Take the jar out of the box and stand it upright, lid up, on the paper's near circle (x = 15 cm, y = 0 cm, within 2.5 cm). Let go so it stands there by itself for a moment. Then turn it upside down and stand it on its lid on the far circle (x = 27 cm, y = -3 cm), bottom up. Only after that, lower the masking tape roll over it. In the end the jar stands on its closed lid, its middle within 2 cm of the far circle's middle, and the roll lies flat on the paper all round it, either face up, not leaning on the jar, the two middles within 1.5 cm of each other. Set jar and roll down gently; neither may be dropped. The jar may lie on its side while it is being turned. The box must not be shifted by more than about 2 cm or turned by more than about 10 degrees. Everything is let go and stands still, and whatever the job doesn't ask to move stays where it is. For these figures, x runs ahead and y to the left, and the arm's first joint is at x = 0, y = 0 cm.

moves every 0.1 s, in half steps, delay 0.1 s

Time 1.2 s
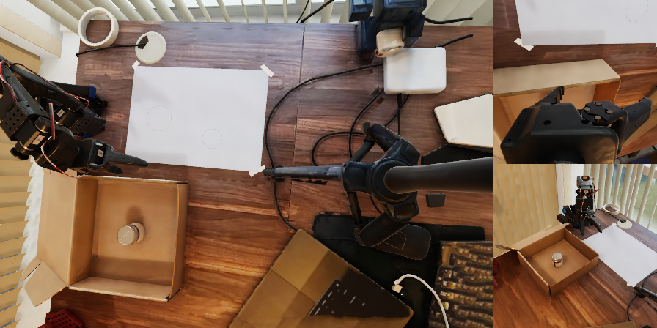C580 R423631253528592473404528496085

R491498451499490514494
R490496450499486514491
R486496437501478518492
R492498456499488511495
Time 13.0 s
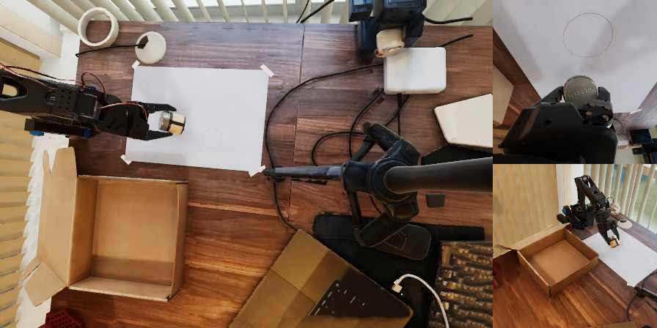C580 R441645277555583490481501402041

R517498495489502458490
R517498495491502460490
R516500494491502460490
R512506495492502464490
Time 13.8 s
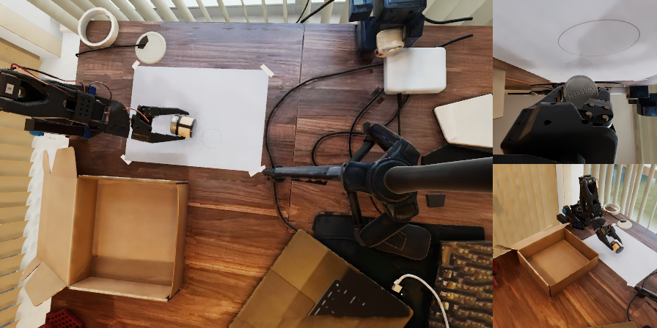C580 R446646276585549482479501402041

R503508500497500484490
R504498499498500491490
R504494499
R503494500
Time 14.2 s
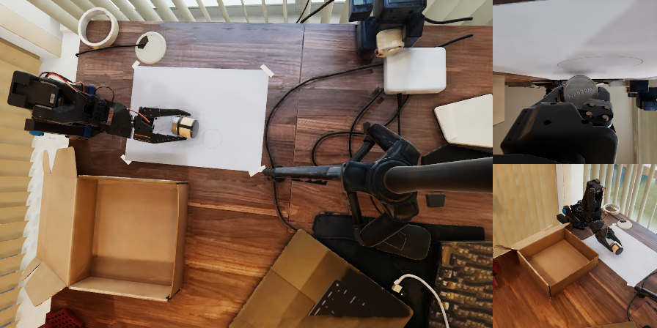C580 R446648276589542482479501402041

R503494500
R503494500
R503494500
R501496499
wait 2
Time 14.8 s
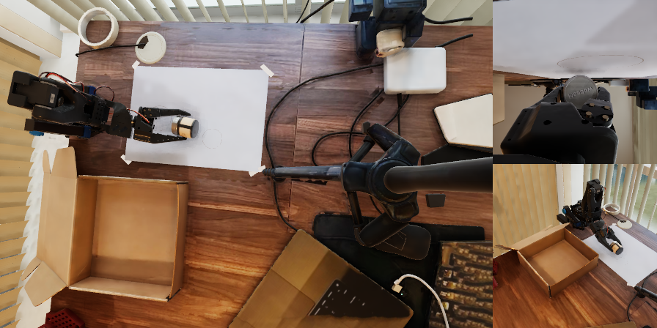C580 R446648276589541481479501402040

hold
R500502500
hold
R499504499501500501514
R500502497500502500513
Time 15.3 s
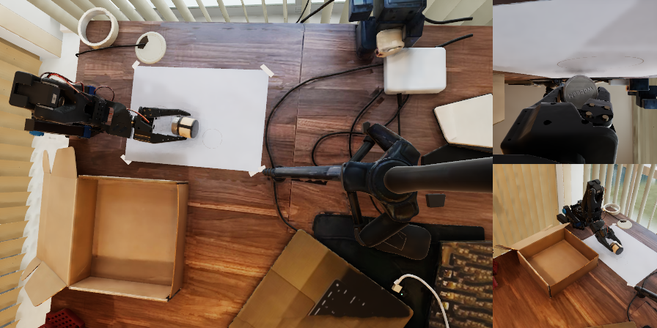C580 R446647276589541481479501402041

R500504494504502510518
R496506493505504523510
R496502493507504529508
R497502497508502533500
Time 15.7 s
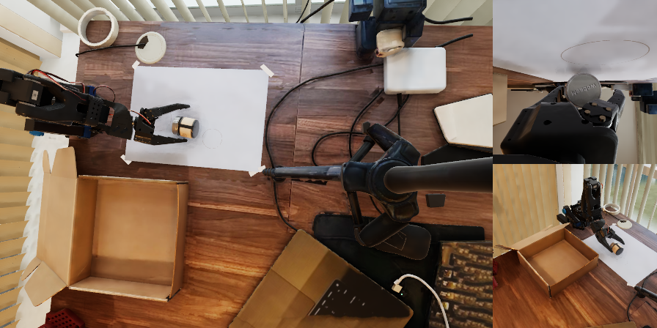C580 R446648274583553481477501403061

R499500499508500533500
R497502500510500534500
R497502500510500534500
R499502499510500534500
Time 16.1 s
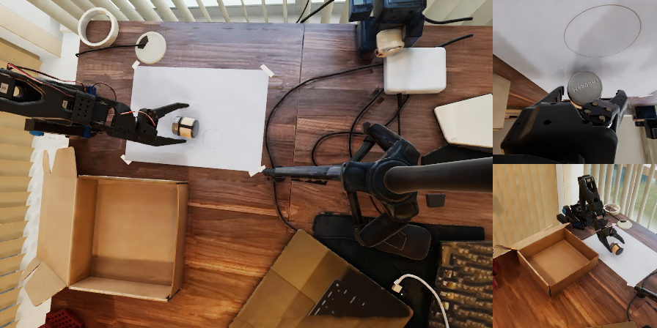C580 R446648274567573485477501403062

R499502499510500537500
R499504501510500537500
R496506501511500539500
R494506503511500539500
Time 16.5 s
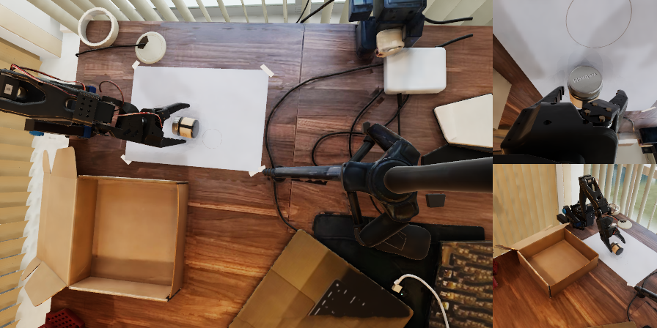C580 R446648274546588490477501403062

R496506501511500539500
R496506501511500539500
R496506501511500539500
R496506501511500539500
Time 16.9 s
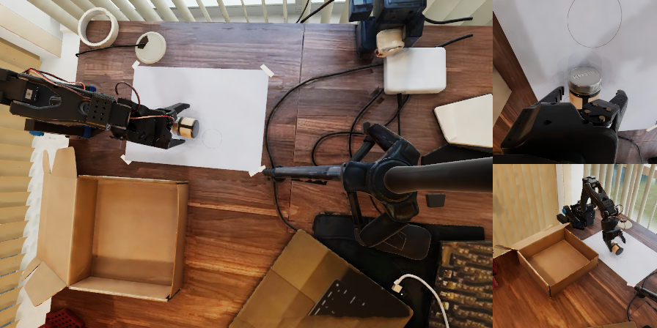C580 R445648275520598497477501403062

R494506503511502539500
R496506501511502539500
R496506501511500539500
R497506503510500537500
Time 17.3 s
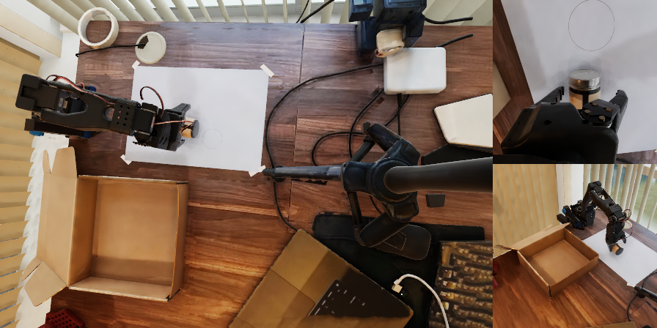C580 R445648275496600503477502403062

R497504503505502523500
R499504501501502507500
R496504501
R494506503
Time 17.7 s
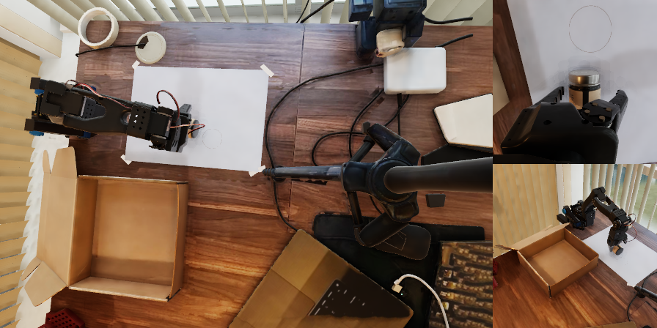C580 R445648275485599505477502403062

R496504501
R497504503
R499504501
R499504501
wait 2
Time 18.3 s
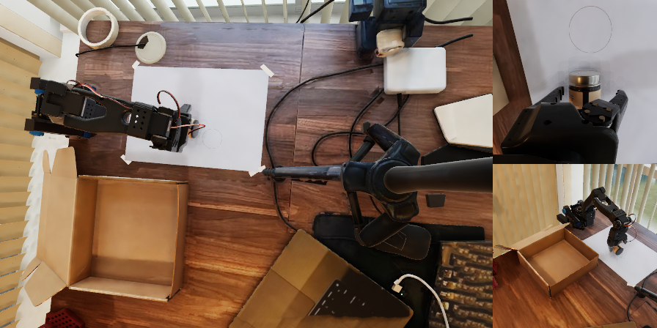C580 R444648275484599506477502403062

hold
R503502503500498500482
R507504505501498501482
R505502506500496500472
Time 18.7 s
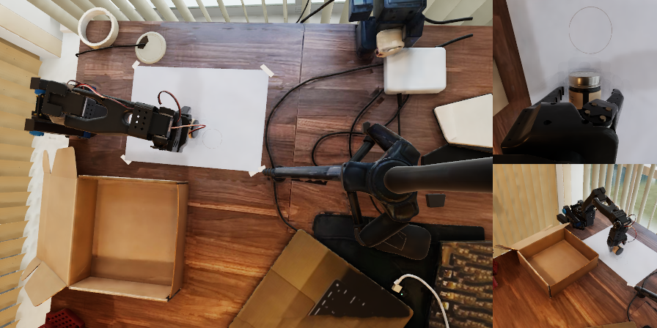C580 R444649275483598506477502403052

R503500506500496500481
R501500504500498500488
R501500501500500500491
R504488499497500484491
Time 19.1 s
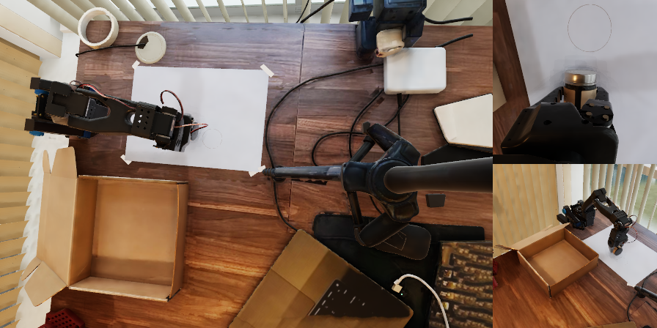C580 R445649275483598506478502402038

R509478495492502467491
R512478495491502460490
R514480495491500460490
R514484495491500460490
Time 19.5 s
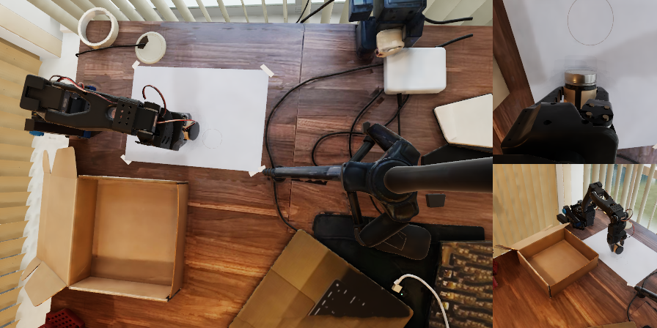C580 R447647275506600500478502402038

R517484495491500460490
R519484494491500460490
R519486494489500458490
R519488494489500458490
